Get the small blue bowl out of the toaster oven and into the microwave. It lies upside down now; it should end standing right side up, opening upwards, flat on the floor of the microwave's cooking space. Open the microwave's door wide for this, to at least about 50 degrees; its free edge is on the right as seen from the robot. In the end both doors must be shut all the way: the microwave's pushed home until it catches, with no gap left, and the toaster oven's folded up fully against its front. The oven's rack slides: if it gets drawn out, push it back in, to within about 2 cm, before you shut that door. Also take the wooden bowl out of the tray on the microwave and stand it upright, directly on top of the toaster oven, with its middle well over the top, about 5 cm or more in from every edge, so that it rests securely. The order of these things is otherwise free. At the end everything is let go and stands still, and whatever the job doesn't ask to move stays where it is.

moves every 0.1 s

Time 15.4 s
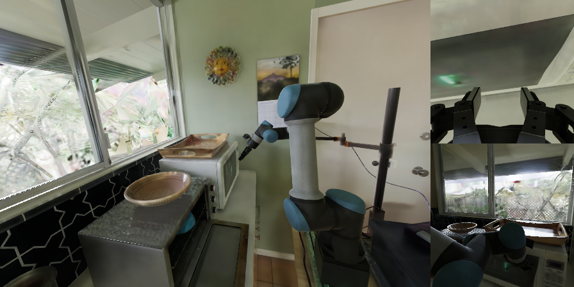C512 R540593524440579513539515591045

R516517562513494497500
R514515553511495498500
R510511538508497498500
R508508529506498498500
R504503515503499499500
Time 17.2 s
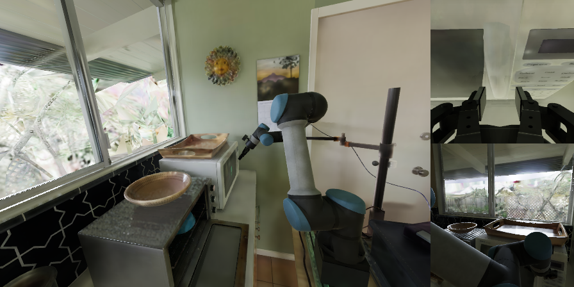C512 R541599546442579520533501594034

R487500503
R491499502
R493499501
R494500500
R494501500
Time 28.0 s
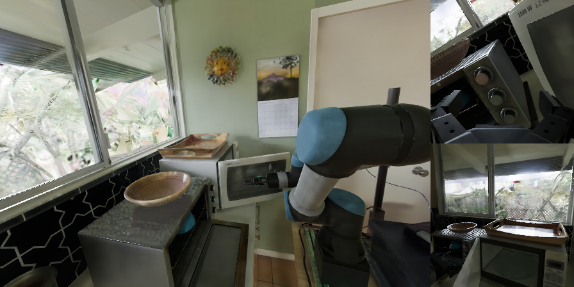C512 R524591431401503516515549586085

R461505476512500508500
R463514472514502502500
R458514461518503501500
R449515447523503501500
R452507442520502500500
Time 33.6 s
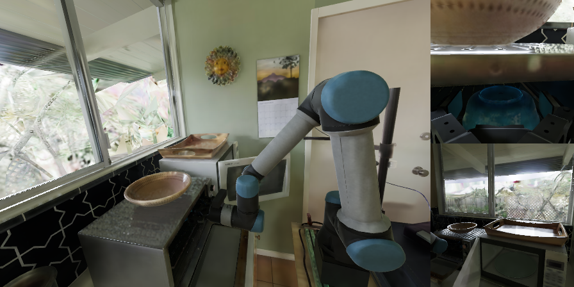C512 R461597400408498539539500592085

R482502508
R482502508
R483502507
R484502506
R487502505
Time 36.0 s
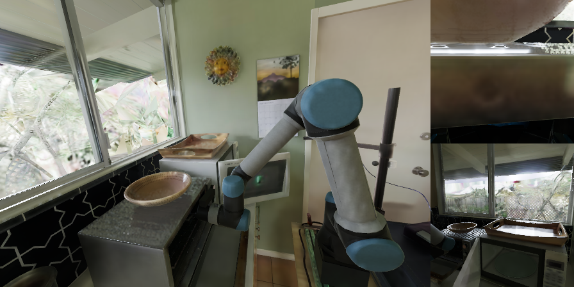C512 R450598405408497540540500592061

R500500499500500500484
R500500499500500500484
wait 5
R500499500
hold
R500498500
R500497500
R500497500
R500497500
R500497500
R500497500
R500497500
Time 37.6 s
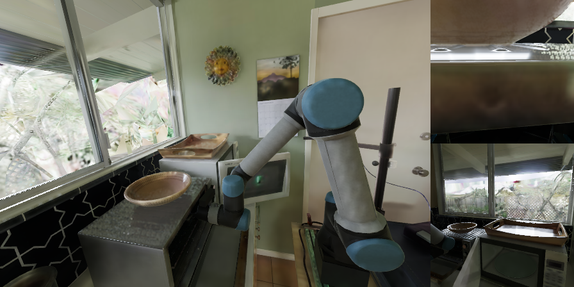C512 R450597405408498540540500592061

R500498500
hold
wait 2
R506499498
R511498496
R517497493
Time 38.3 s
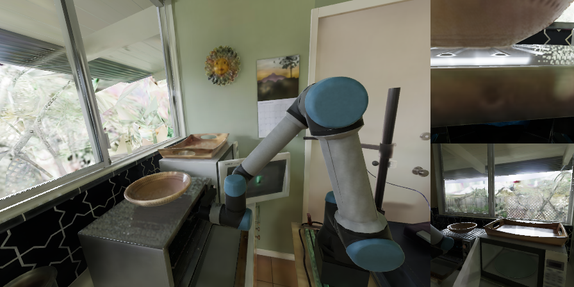C512 R452597404408497540540500592061

R518497492
R520497491
R521497492
R529496490
R536497488
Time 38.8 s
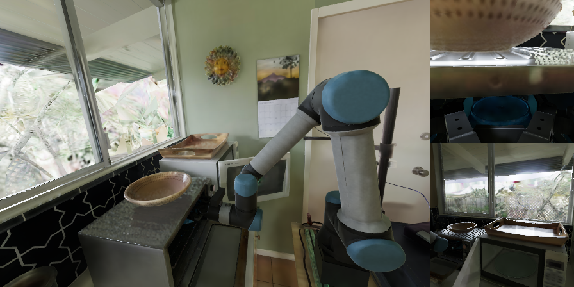C512 R462595400408497540540500592061

R542496485
R543497485
R544496484
R545497484
R545496484
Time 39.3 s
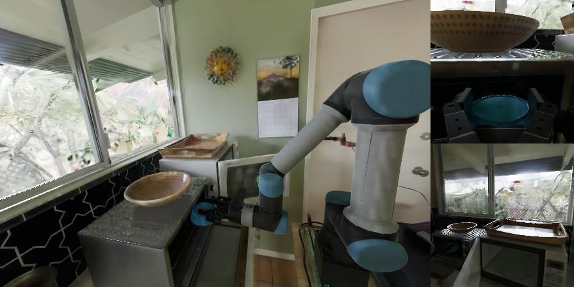C512 R481593393408497540540500592061

R545496485499500499490
R535482491491500500490
R526469497484500501490
R515452504474500502490
R511445507471500502490
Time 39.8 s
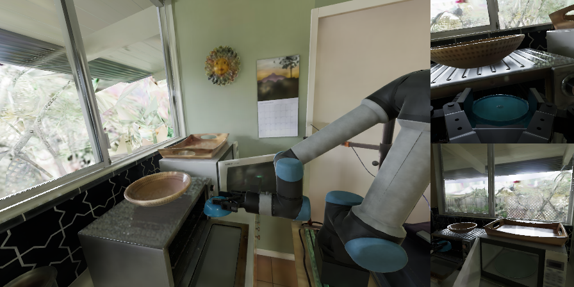C512 R494580390408505539539520590061

R508442514468501503490
R510447518468502504490
R513456528468505505490
R514462533468506506490
R516470541469509507490
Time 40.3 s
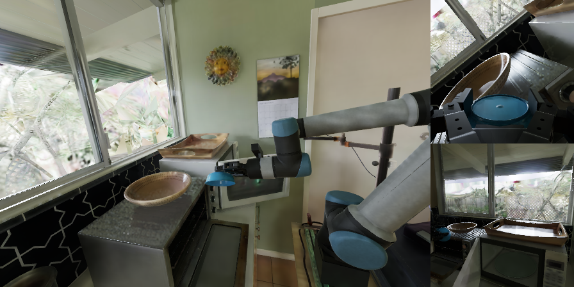C512 R499559400409517538540563567061

R517475544469510508490
R520481549470512508490
R520485552470512508490
R521487554471513508490
R521488555471513508490
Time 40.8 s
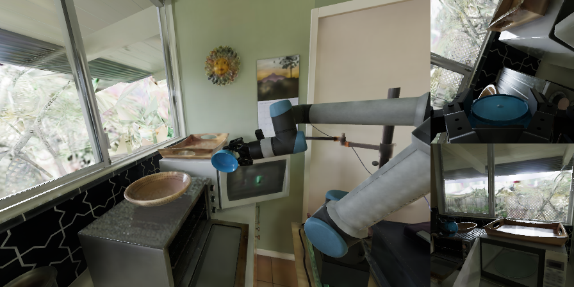C512 R508551422414525545538590523061

R522489555471514508490
R522490556471514508490
R521490556470514508490
R521490556470513508490
R521492556470513508490
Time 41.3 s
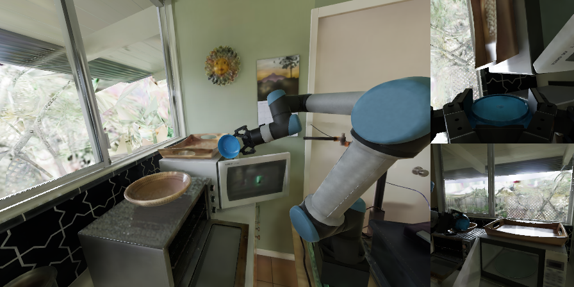C512 R518545446420535548525593474061

R522493555471513508490
R523498556470514508490
R523502555470513508490
R523511556470513508490
R523515555470513508490
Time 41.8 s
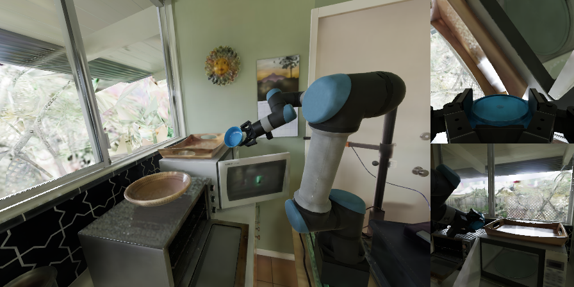C512 R528546470424547545505573432061

R524523555470513508490
R525527555470513507490
R525535555470512507490
R526540555470512507490
R524546552471512508490
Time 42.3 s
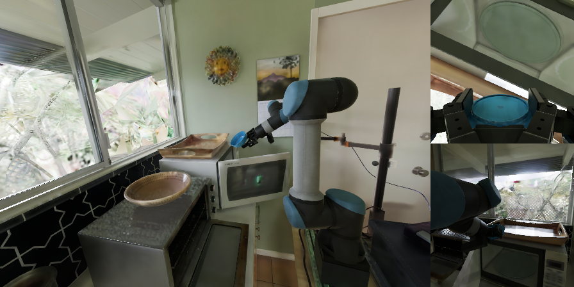C512 R539559493426557536482535408061

R522549550472512507490
R514554543476510506490
R508559537479508505490
R498563524486506504490
R491564516490504503490
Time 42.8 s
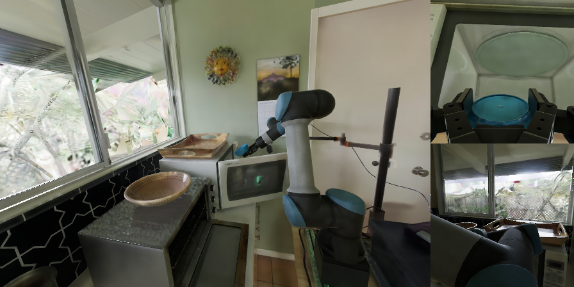C512 R543584509425560527468503405061

R482564506496502501490
R478564502
R473558499
R470551499499500501490
R463540499
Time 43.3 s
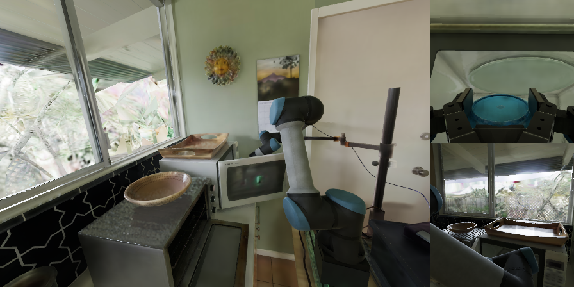C512 R532608511424560527467501406061

R459533499499500502490
R458523500
R461518501500500502490
R470512501
R478510500
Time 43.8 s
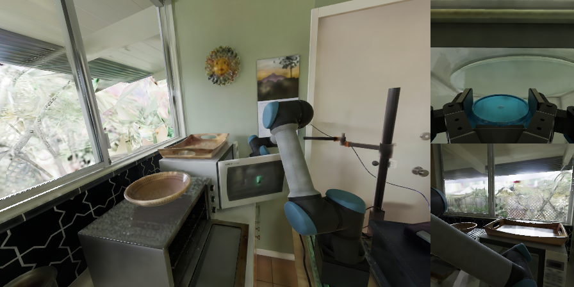C512 R516615511423558527467501405061

R490506500
R495505500
R500504500
R500504500
R500503500
R500503500
R500503500
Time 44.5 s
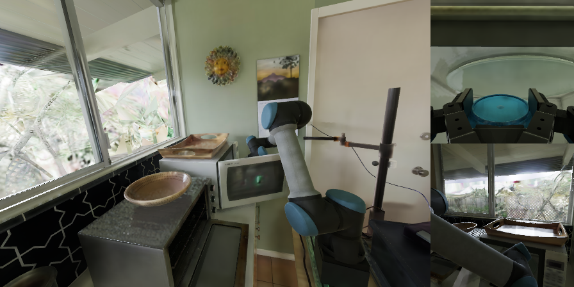C512 R514617512423558527467501405061

hold
hold
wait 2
R494501501
R487503503
R476505505
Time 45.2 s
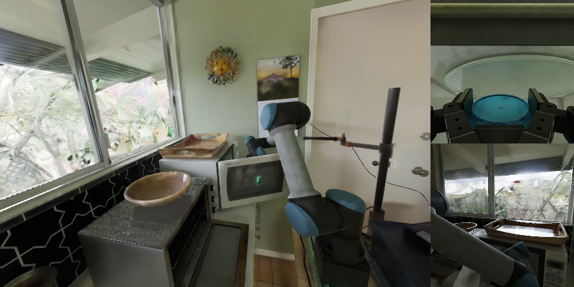C512 R511618512423558527467500406061

R470507507
R465507508
R465507508
R467507507
R470507506
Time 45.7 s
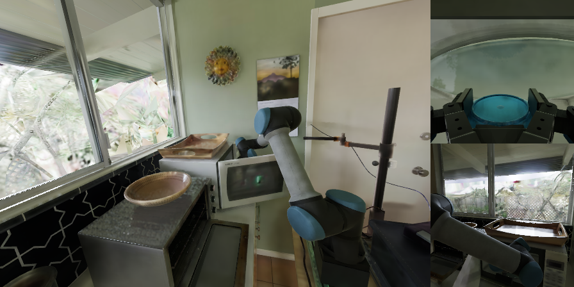C512 R496621516423558527467500406061

R479506505
R485506504
R492507502
R494508501
R498509501
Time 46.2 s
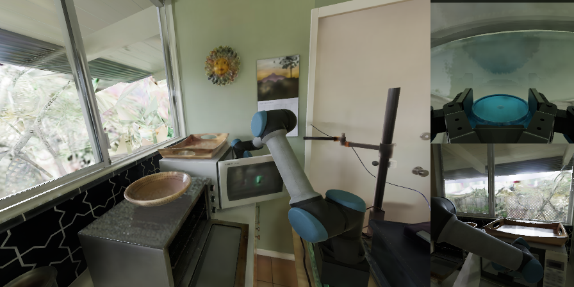C512 R491624517423558527467500406061

R499509500
R500506500500500501514
R500503500500500501509
R500501500500500501509
hold
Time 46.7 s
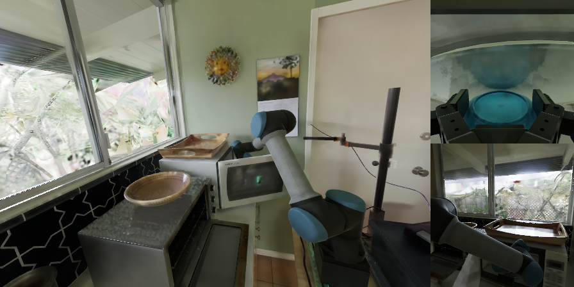C512 R491626517423557527467500406070

hold
hold
hold
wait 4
R500500500500500500515
R500500500500500500515
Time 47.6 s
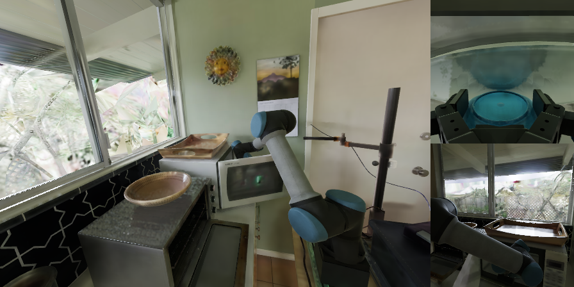C512 R491626517423557527467500406077

R500500500500500500513
hold
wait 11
R503497499
R505495498
R508493497
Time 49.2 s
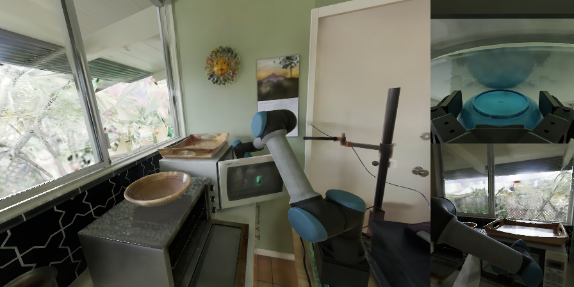C512 R492626516423557527467500406084

R508492497
R511493497
R512494496
R514496496
R514496496
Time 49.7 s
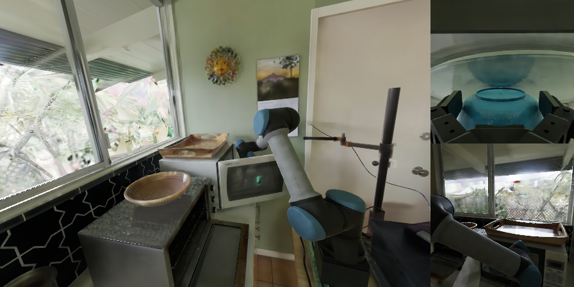C512 R497624515423557527467500406084

R515497496
R514497496
R515496495
R515495496
R521491494
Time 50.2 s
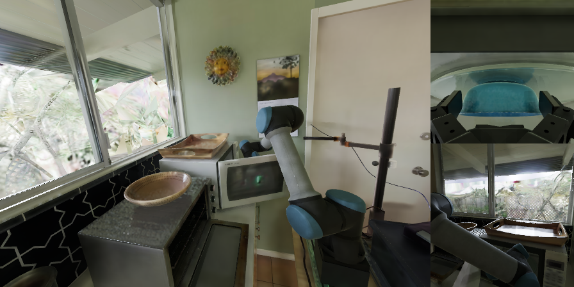C512 R504624512423557527467500406084

R526488494
R531485493
R532485493
R526487494
R520490495
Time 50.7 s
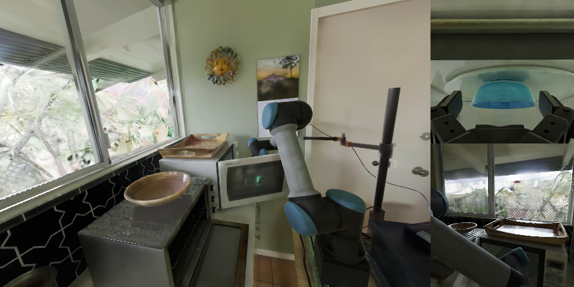C512 R516620509423557527467500406084

R509494498
R504496499
R500497500
R500497500
R500497500
R500498500
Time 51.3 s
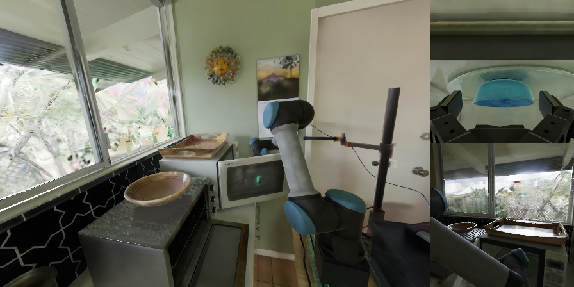C512 R518619509423557527467500406084

hold
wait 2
R506496500
R512492500
R525485500
R532482500
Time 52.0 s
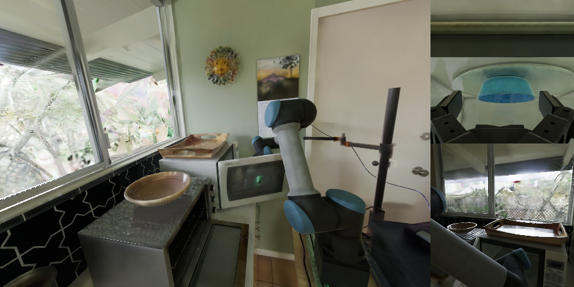C512 R523615509423557527467500405084

R542473499501499499500
R546467498503498498500
R544453495509495494460
R538445492513493490460
R527435488519489486460
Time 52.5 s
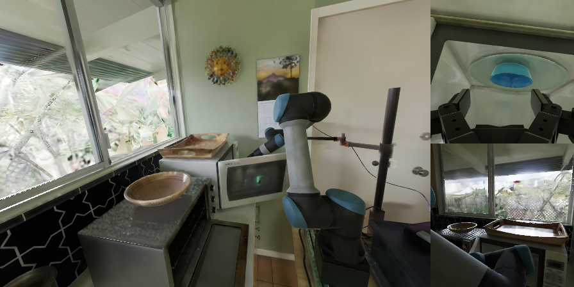C512 R541596506426561528474514404060

R523432486521488485460
R521432479523486483460
R524436474523487481460
R528447461522487478473
R530457452521488477488
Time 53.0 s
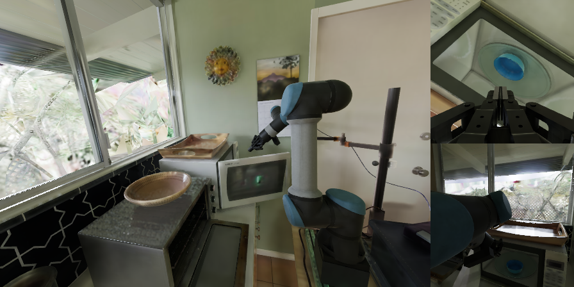C512 R552568494439570537503549413001

R532472441518489477500
R532481437516490478500
R532488436514491479500
R531489438514492479499
R526498448512494482499
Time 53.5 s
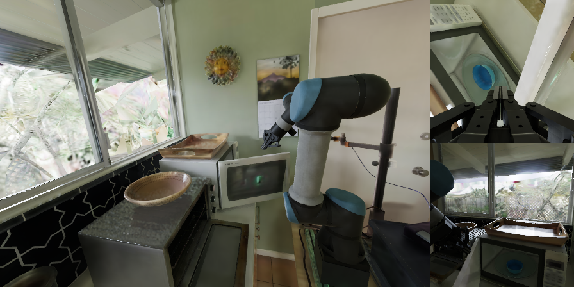C512 R565560466458578547535562429001

R522507456510495485499
R513525473505497491499
R508535484503498494499
R503542496
R502540499
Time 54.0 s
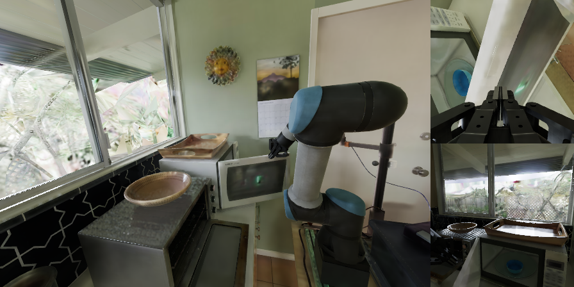C512 R570572456465579551545562435001

R501531501
R500523500
R500511500
R500506500
R500502501
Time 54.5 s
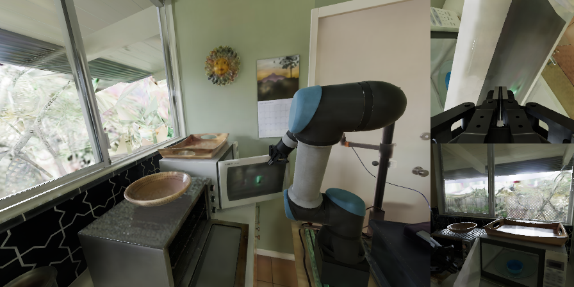C512 R570579456466579551545562436001

R500502501
R500502501
hold
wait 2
R499500505
R498500510500499500499
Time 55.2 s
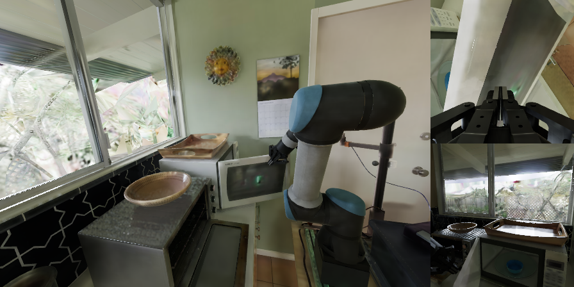C512 R570579457466579551545562435001

R497500516
R497500518500498500499
R496499521500497500499
R496499522500496500499
R493499528500494500499
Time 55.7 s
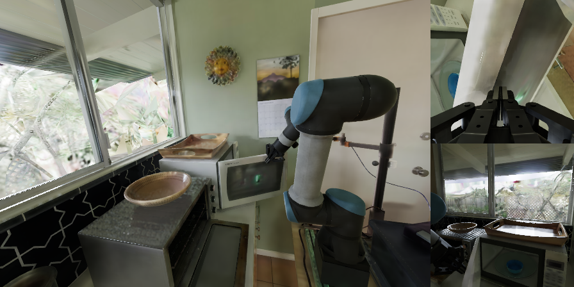C512 R568579466463579549548561437001

R491500532500492500499
R487499539500490500499
R485499541500489500499
R481499543501488501499
R479499541501488501499
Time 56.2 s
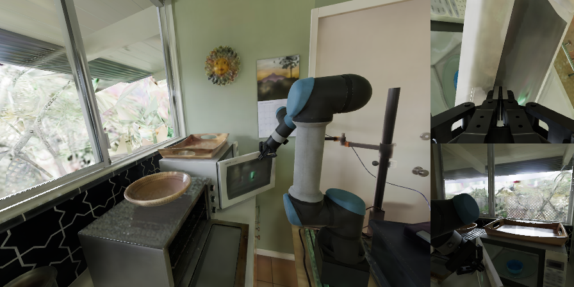C512 R562579483456579543557561445001

R475499540500488500499
R474499538500488500499
R471500536500488500499
R470500534500489500499
R467499532500489500499
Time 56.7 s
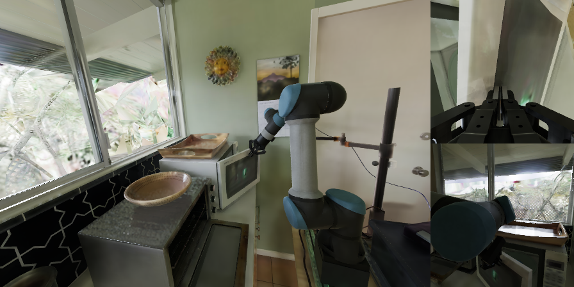C512 R550579500449579534566561456001

R467499530500489500499
R470499524500490500499
R473500520500491500499
R476500515500493500499
R477500514500493500499
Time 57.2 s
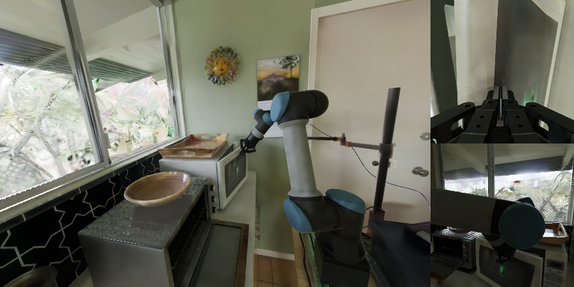C512 R538579510445579527571561466001

R480499511500494500499
R482500510500495500499
R486499507500496501499
R488500506500497500499
R490500505500497500499
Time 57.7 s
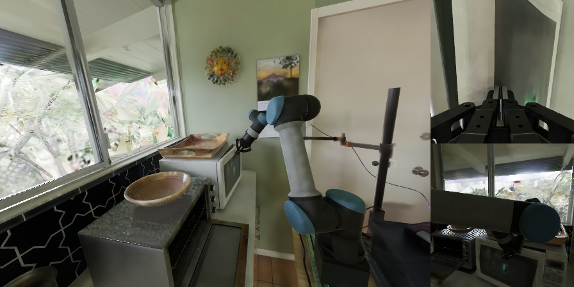C512 R531579514443579523573561471001

R489500505500497500499
R490500504500497501499
R490500504500497500499
R493500502
R496499501
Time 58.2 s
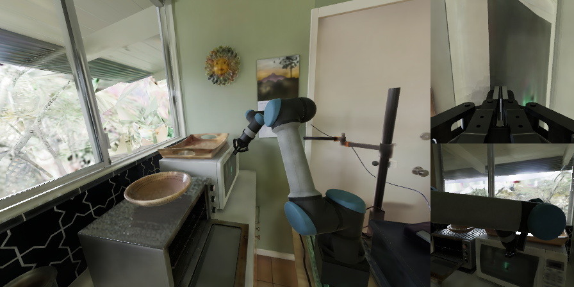C512 R528579515443579521574561473001

R499499500
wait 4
R504498494
R508496488
R516491477
R521487470
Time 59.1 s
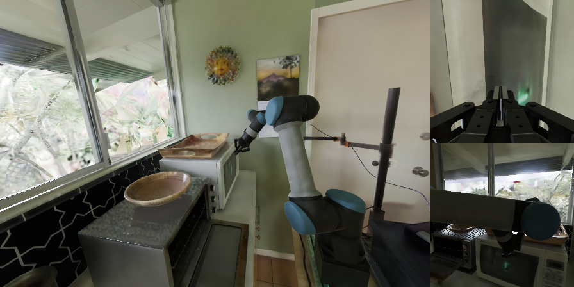C512 R531578510442579520575561473001

R521488458503497500499
R516491451505495500499
R505497440509489499499
R498501434512487498499
R490506427515483497499
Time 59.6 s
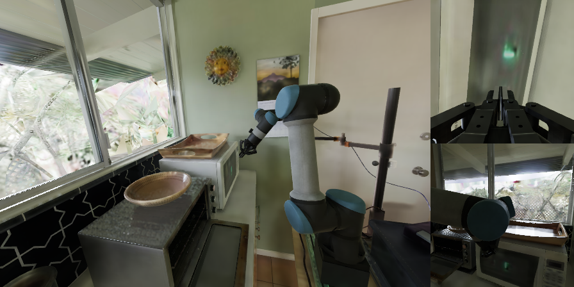C512 R534577485441578521578562491001

R488507424516483497499
R486508422516482497499
R487508422516482497499
R487509422516481497499
R487509422516481497499
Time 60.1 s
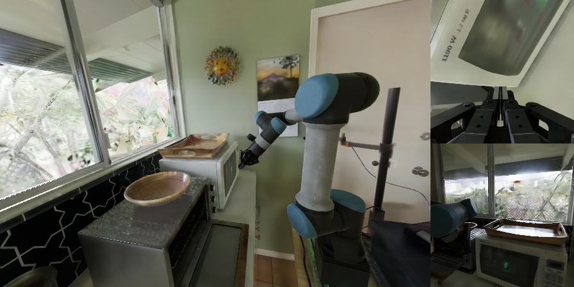C512 R527581451439576522578556528001

R486509422516482497499
R486509422515482497499
R487509422515482497499
R487509422516481497499
R487509422516482497499
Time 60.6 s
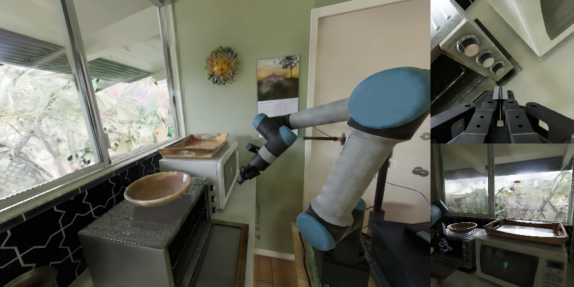C512 R520585416436574522568541561001

R486510421516482497499
R487510421515482497499
R487510421515481498499
R488510423515482498499
R487512423515482497499
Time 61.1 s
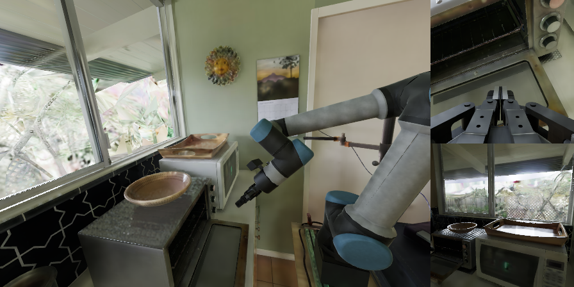C512 R514590381433572520548521585001

R489517424514483497499
R490521424513484497499
R495527430511487499499
R497530435509489499499
R502537444506493499499
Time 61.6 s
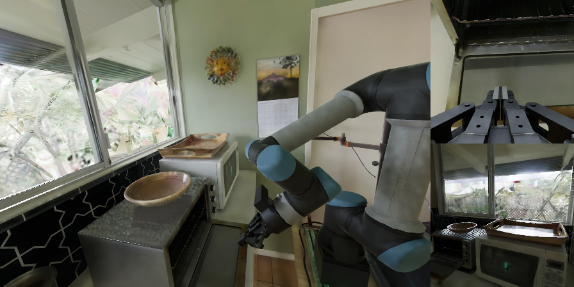C512 R510601349432571518529503596001

R504542448504495499499
R508548455502498500499
R509551459
R510548466
R508544470
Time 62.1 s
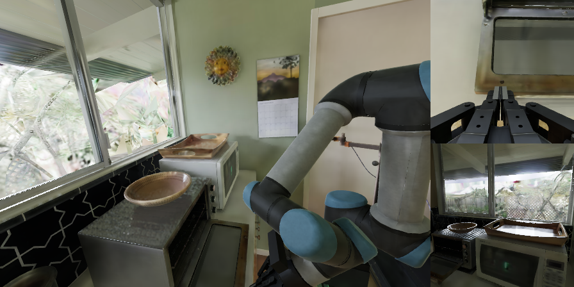C512 R514622329432571518526500597001

R503534480
R499528486
R493521495
R490519497
R486517501
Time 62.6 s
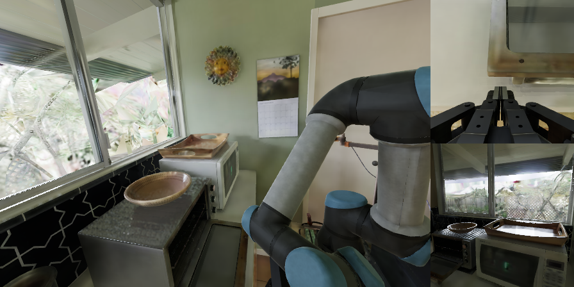C512 R512634325432571518526500597001

R485516503
R485514505
R487512504
R492507503
R496503502
